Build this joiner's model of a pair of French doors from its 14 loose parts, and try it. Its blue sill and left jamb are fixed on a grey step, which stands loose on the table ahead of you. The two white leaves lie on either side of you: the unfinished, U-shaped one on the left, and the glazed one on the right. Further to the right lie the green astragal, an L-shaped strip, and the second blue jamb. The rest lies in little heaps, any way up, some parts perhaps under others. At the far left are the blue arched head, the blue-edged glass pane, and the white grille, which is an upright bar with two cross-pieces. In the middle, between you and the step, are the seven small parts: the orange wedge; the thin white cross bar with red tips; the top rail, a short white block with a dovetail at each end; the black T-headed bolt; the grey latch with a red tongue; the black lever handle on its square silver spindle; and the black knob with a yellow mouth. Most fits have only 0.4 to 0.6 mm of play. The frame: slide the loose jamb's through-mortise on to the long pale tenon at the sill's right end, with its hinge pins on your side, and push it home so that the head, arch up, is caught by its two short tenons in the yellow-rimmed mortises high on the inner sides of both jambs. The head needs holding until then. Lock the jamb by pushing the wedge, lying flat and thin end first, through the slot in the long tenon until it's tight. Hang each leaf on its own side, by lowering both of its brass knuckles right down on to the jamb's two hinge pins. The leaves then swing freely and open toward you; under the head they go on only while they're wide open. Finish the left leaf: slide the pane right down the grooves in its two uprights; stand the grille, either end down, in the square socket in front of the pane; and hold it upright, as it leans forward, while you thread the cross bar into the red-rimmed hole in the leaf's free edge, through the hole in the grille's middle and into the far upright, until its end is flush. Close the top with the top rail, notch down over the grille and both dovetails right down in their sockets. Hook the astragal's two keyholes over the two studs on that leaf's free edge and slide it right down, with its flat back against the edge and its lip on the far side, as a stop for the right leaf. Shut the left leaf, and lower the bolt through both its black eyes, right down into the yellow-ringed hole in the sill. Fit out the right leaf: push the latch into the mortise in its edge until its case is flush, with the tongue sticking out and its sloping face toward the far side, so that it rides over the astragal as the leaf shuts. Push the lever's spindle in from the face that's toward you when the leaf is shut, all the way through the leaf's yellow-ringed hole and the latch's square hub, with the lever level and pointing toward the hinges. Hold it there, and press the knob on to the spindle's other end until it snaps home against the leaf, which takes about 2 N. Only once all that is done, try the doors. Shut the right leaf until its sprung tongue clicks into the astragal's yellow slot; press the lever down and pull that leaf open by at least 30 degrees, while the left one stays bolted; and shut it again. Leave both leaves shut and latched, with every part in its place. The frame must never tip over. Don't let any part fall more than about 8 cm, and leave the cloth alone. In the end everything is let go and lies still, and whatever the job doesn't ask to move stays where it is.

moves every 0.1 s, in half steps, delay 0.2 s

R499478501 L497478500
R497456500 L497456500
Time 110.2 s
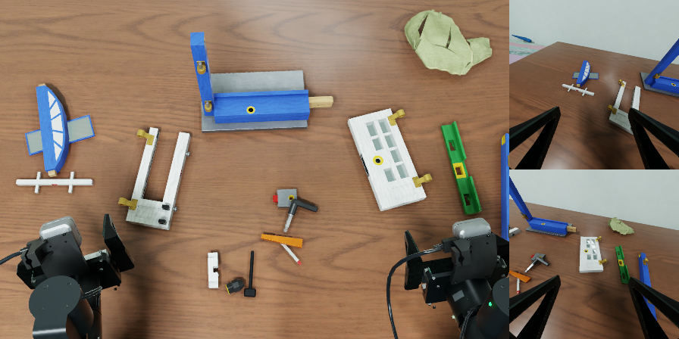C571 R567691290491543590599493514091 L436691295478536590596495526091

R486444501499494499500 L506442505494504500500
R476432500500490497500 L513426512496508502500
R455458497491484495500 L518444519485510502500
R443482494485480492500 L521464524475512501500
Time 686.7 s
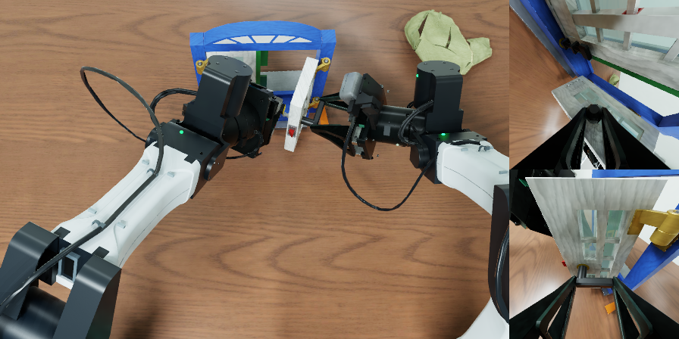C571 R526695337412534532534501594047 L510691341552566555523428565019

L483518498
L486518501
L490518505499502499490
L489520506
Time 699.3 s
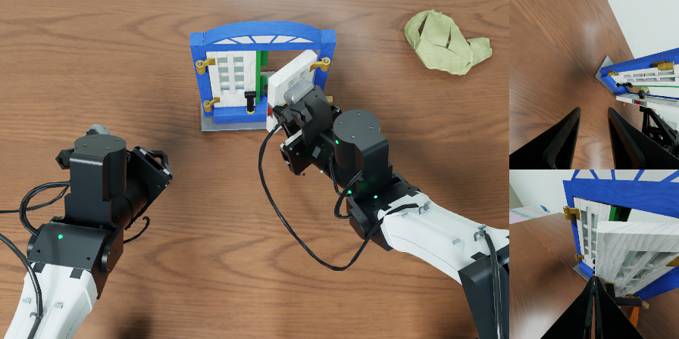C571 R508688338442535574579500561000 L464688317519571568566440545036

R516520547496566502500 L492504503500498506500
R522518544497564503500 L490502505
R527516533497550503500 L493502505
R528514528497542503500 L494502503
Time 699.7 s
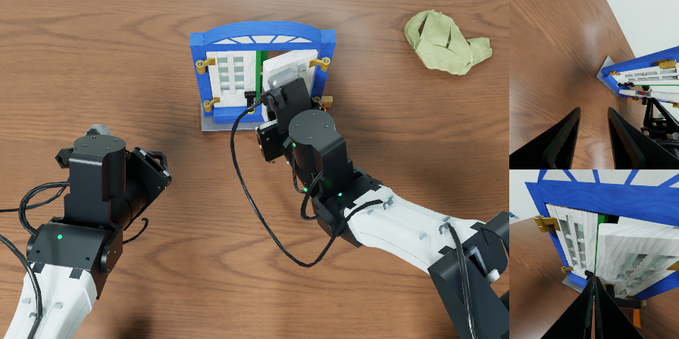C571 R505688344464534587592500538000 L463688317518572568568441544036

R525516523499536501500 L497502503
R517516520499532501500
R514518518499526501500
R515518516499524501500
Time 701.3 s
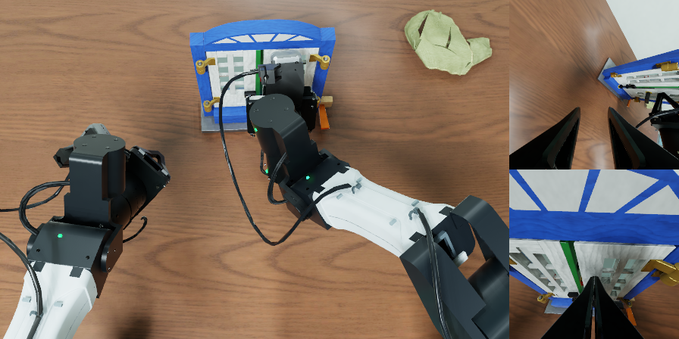C571 R509686353494533594600502505000 L462688318516572568569442544036

hold
hold
hold
R506500484
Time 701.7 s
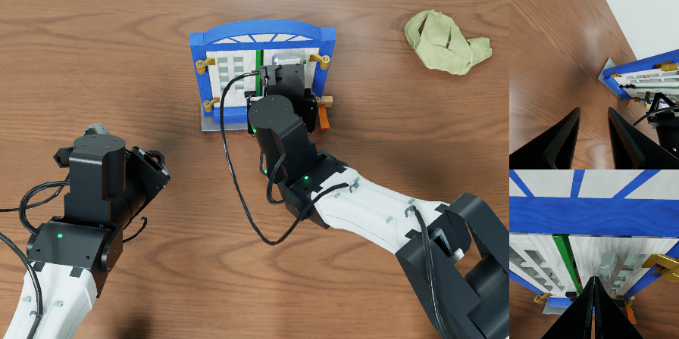C571 R509687353496533594600502504000 L462688318516572568569442544036

R515498468499498501500
R533502470499500504540
R545500474499502507540
R540492482502500510540
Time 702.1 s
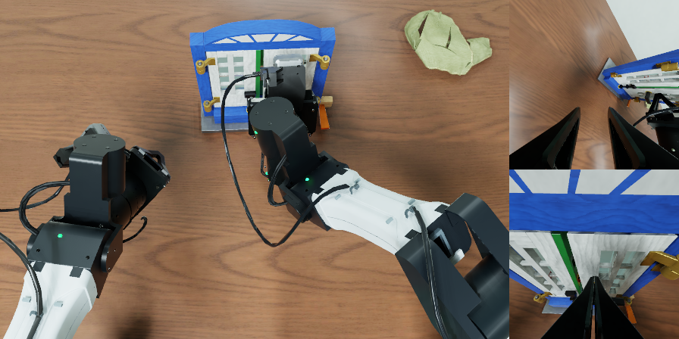C571 R510688352496533594600502504008 L462688318516572568569442544036

R539494484501500511525
R526502486499498510516
R515506487499494510500
R508514488498494509500
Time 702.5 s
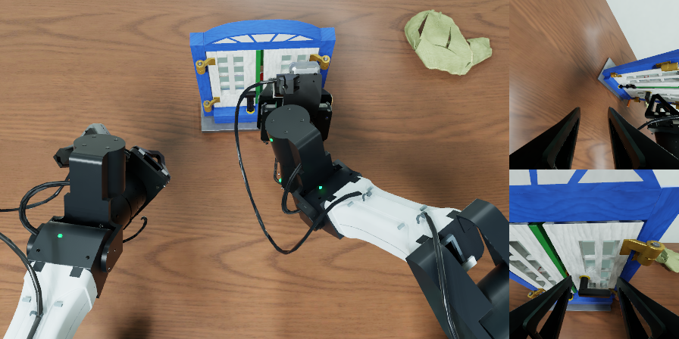C571 R515688350496532595600506502061 L462688318516572568569442544036

R507522490496494504500
R507528490494496500500
R507536490493496499500
R504542490491496498500
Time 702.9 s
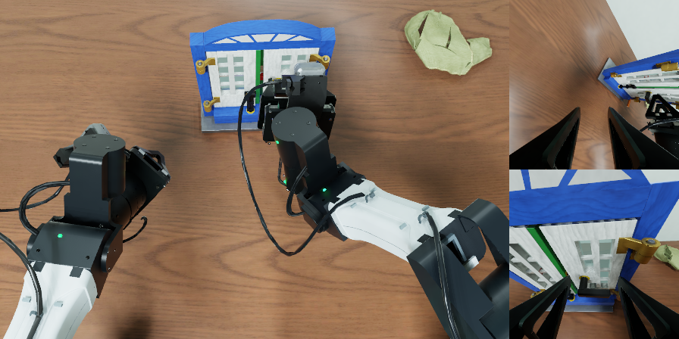C571 R515688350494530595599511503063 L462688318516572568569442544036

R500544492494496497500
R501538490494496497500
R504538487493496496500
R505538486493496496500
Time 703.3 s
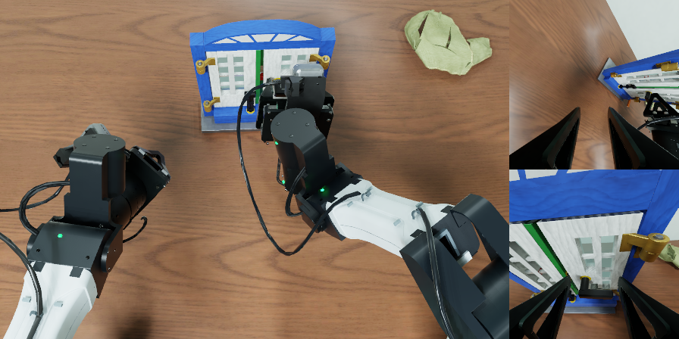C571 R514690351494529595599512503063 L462688318516572568569442544036

R505536486493496496500
R505536486493496496500
R505532486493496496500
R505530486493496496500
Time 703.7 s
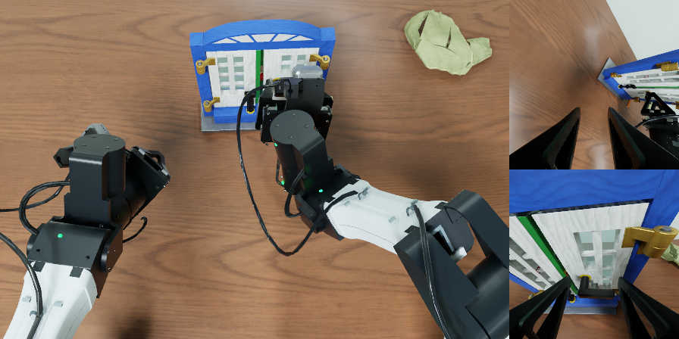C571 R514691351493529595599512503063 L462688318516572568569442544036

R506530484491496495500
R506530484491496495500
R504522487494496497500
R501512493
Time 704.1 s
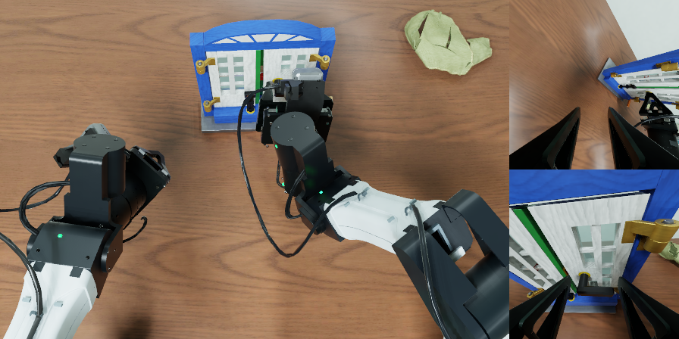C571 R515692350493530595599512503063 L462688318516572568569442544036

R500506497
hold
hold
hold
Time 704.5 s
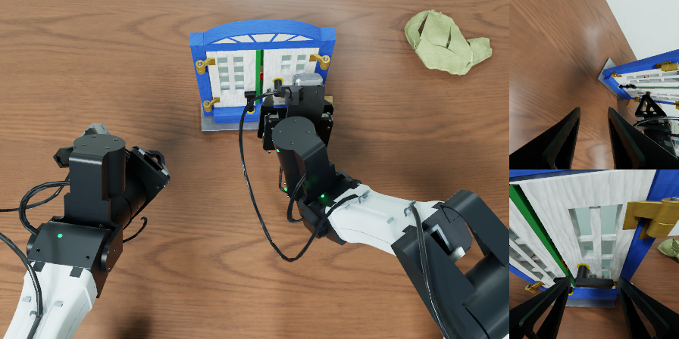C571 R515695349492532594599511505063 L462688318516572568569442544036

hold
R503500500499500499460
R503500500500500500460
R503500500500500500460
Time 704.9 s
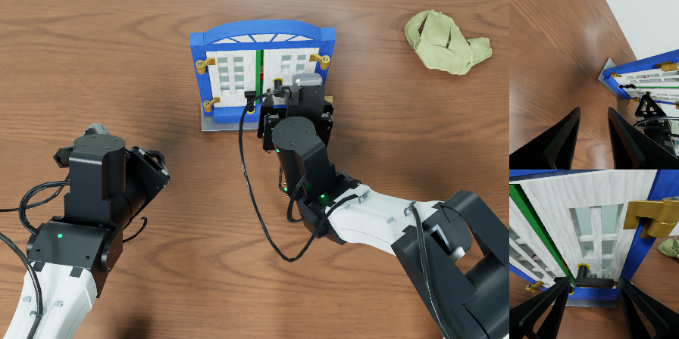C571 R515695349492532594599511505055 L462688318516572568569442544036

R503500500500500500460
R503500500500500500460
R500494500500500508490
R500490500499500516490
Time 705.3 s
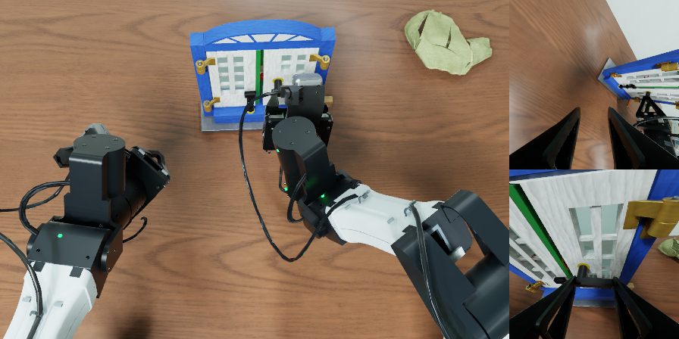C571 R515695349492532594599511505047 L462688318516572568569442544036

R500492500500498524490
R499494499499498531490
R499500499499500534490
R496504499498500536490
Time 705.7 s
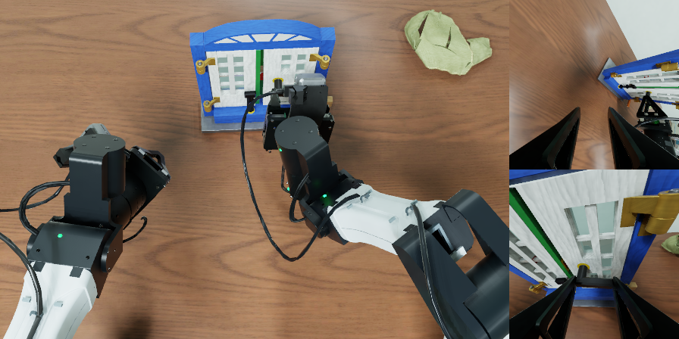C571 R515695349489532594598518505047 L462688318516572568569442544036

R497504500497500527490
R497504500497500527490
R497504500499500531490
R497504500498500536490
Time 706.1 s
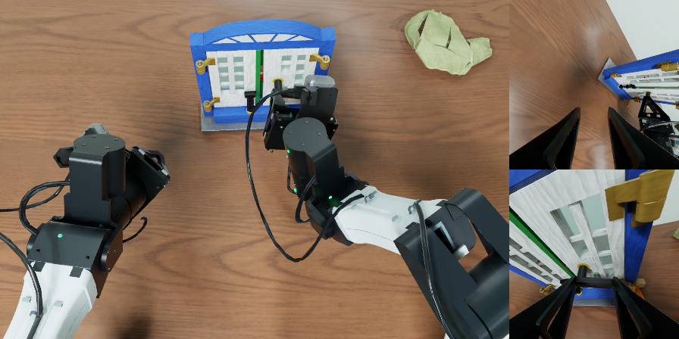C571 R515695349484531594595532505047 L462688318516572568569442544036

R496506502498500536490
R494506503499502531490
R497504503498502526490
R497504503498502517490
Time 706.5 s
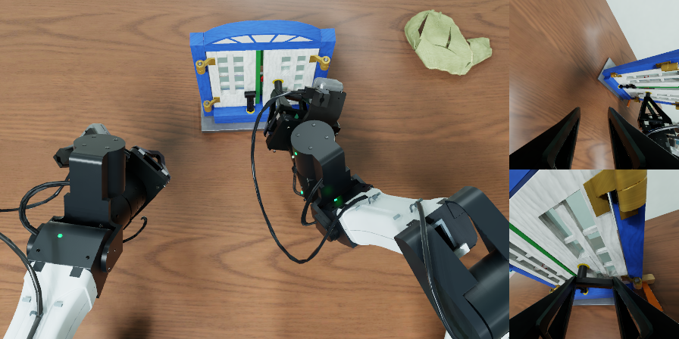C571 R514696349479529593589546506047 L462688318516572568569442544036

R497502503498500511490
R497502503499500507490
hold
hold
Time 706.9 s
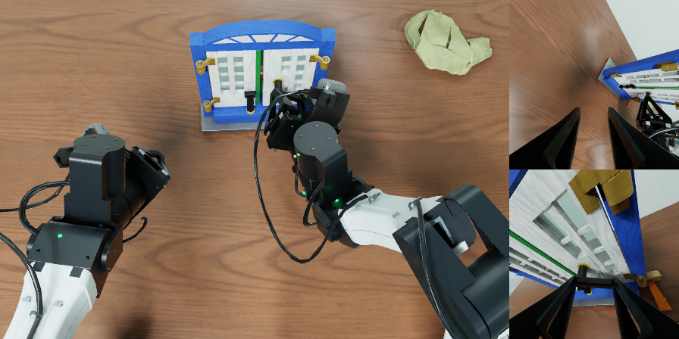C571 R514696349477528593584553505047 L462688318516572568569442544036

hold
hold
hold
R500484497504490501490
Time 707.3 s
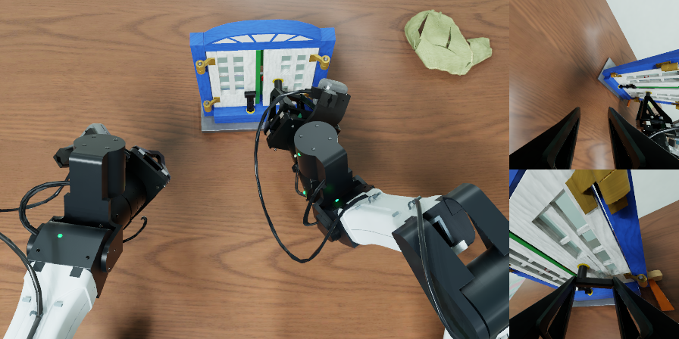C571 R514696349477528593584555504047 L462688318516572568569442544036

R501466493510480501490
R505466486510468498490
R505466480510460492490
R505468480510458482490
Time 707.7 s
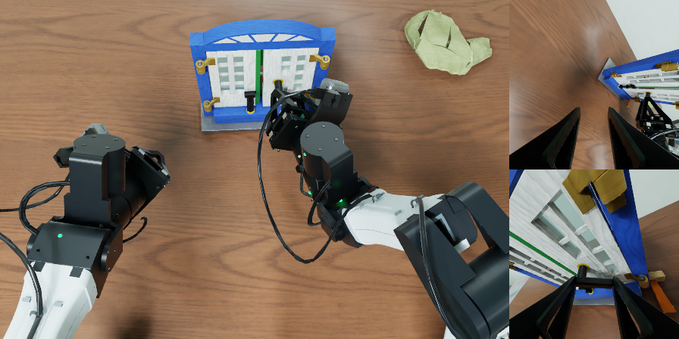C571 R514696349471527592582556509047 L462688318516572568569442544036

R506468481513460477490
R508466483518462471490
R508466483522464466490
R508470485524466462490
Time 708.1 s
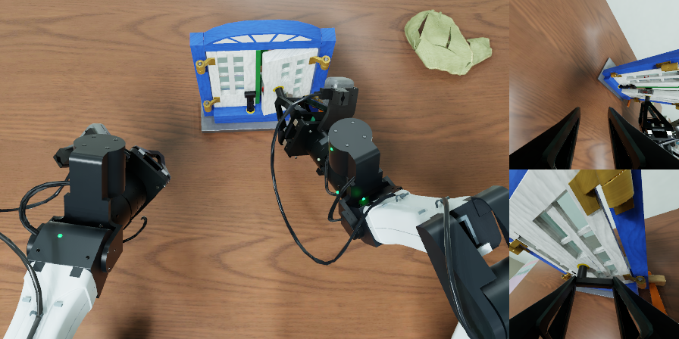C571 R515696346455529584582551527047 L462688318516572568569442544036

R509476487525468461490
R511478488525468461490
R509480490526468462490
R511486488524470465490
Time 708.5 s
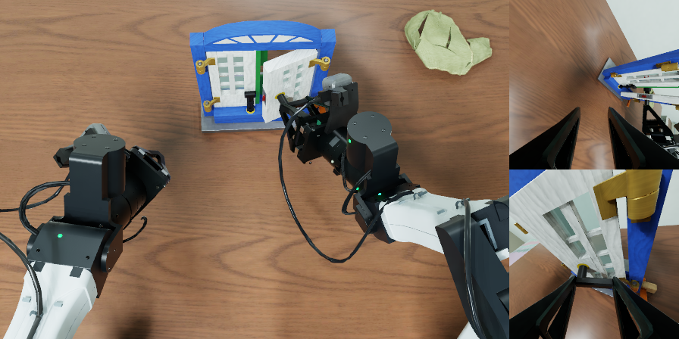C571 R517695344445531578583535544047 L462688318516572568569442544036

R509492490523472469490
R509494490519476474490
R508494491516478477490
R508494491514480478490
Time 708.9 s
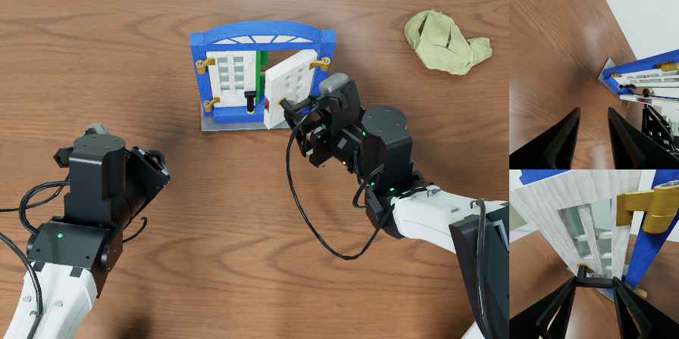C571 R518695342438532571578517560047 L462688318516572568569442544036

R505494494510486482490
R503494497508492488490
R503492500505496491490
R503496500504498493490
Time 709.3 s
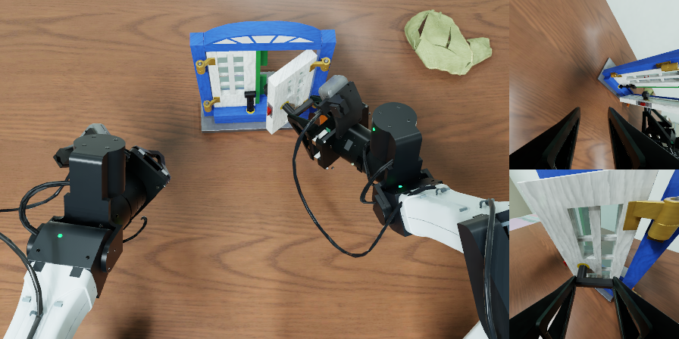C571 R519695341434532568574510566047 L462688318516572568569442544036

R504494501503498494490
R504496501
R503494503
R501496501
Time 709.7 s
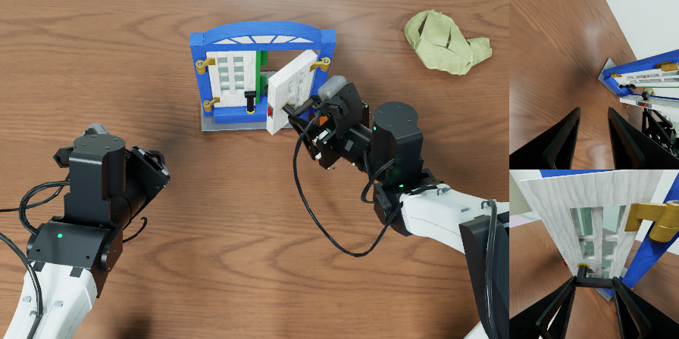C571 R519695340434533568573508568047 L462688318516572568569442544036

hold
hold
hold
R487488496504508504490
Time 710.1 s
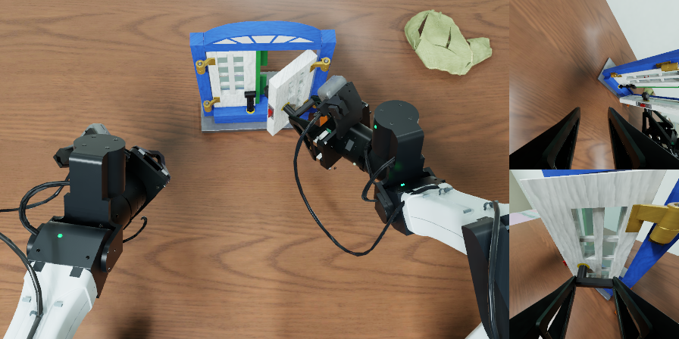C571 R519695340434534567573507568047 L462688318516572568569442544036

R475480491507516507490
R479498497503532506490
R480516501496540504490
R475500513498544509490
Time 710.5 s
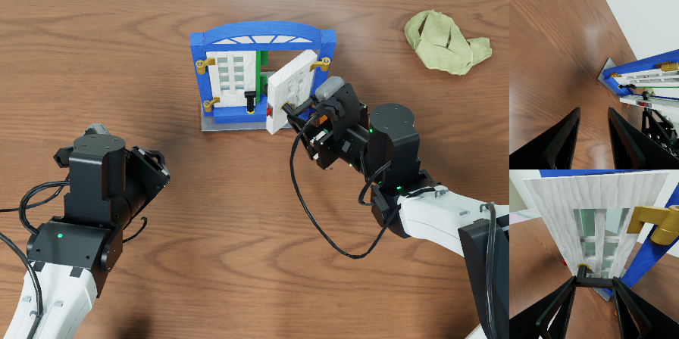C571 R519695341438533571577505564047 L462688318516572568569442544036

R471482523502544513490
R472484525502546513490
R472486525502546513490
R478488521502546513490
